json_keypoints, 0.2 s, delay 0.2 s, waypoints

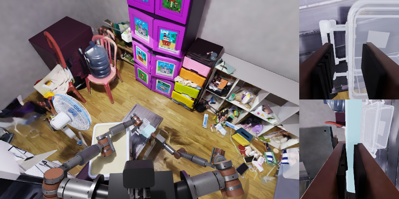R 454 -83 118, 73 67 -16, -12 -10 -99, 6. L 532 60 80, 4 -4 -100, 69 -72 6, 24. Camera -94 -34 1548, 54 -2 -84, -5 -100 0
{"right": {"points": [366.5, -162.6, 137.3, 455.7, -81.5, 131.3, 452.5, -84.1, 105.4]}, "left": {"points": [527.0, 64.9, 199.4, 547.4, 44.2, 80.9, 517.1, 75.6, 78.2]}}

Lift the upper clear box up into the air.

{"right": {"points": [365.8, -162.1, 136.7, 455.2, -81.9, 128.1, 452.8, -83.9, 108.3]}, "left": {"points": [526.6, 64.7, 199.8, 543.0, 48.7, 81.1, 522.2, 70.4, 79.1]}}
